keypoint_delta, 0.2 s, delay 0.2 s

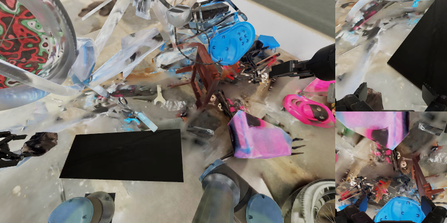R 351 332 300, 1 86 50, -100 1 0, 88. L -595 611 162, 44 81 39, 60 6 -80, 88. Camera 759, 0 88 47, 100 0 0

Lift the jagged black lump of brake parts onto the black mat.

L473514495512486518495497503
